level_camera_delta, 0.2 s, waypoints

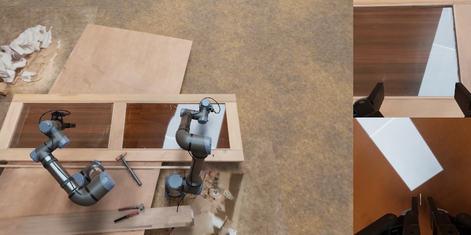R 242 1939 956, 0 100 -1, 62 0 -78, 14. L -780 1584 737, 0 89 46, 100 0 0, 87. Camera 1977, 1 89 45, 100 -1 0

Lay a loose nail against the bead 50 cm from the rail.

R500509500500501500494
